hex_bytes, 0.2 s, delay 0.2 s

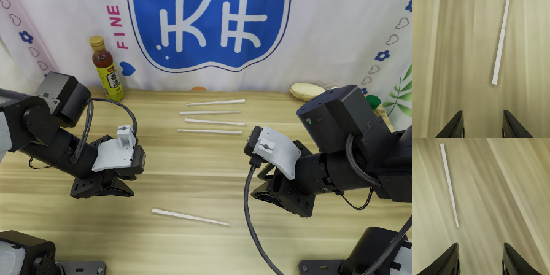R 105 423 215, -54 80 24, 39 -1 92, 36. L -140 463 236, 56 83 1, 3 -1 -100, 31. Camera 555, 2 80 60, 100 -2 0

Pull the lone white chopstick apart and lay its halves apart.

78D77E95486F809763BCF7E88048497DB81382EB7B
